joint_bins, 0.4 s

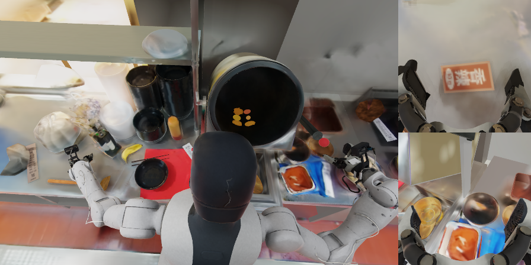R joints -101 -34 158 -91 15 -47 78, 356 -551 527, 85 46 -25, 47 -88 -1, 121. L joints 72 -47 -117 -45 66 -10 -27, 390 809 165, 58 53 -62, 59 -80 -13, 110. Camera -116 37 1331, 54 3 -84, 7 -100 1

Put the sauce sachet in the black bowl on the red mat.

128 128 128 128 128 128 128 255 105 131 142 168 137 122 156 217
